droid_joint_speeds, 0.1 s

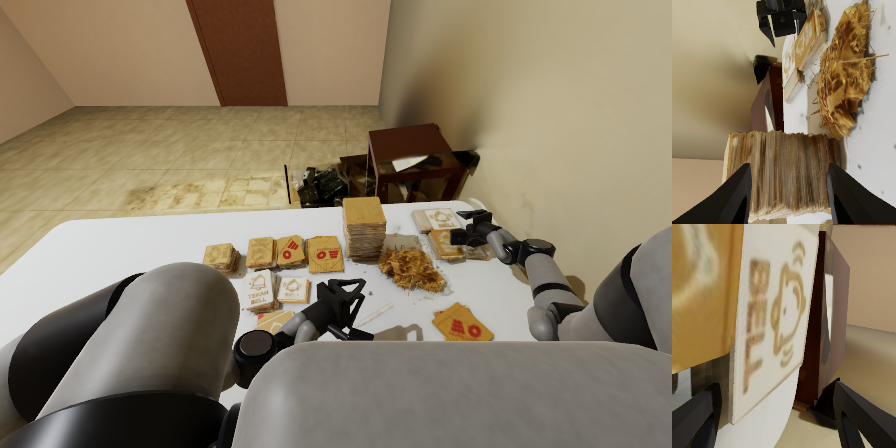R joints -10 22 18 -62 -84 -44 -4, 620 -352 36, 85 29 -44, 42 14 90, 59. L joints 13 76 -52 -144 -63 9 13, 315 9 136, 63 -75 -20, -31 0 -95, 39. Torso joints 609. Base. Camera 66 59 603, 69 0 -72, 0 -100 0

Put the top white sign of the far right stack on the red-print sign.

[-0.12, -0.02, -0.04, 0.14, -0.06, 0.04, 0.08, 0.34, 0.00, 0.00, 0.00, 0.00, 0.00, 0.00, 0.00, 0.55, 0.000, 0.000, 0.000, 0.00]
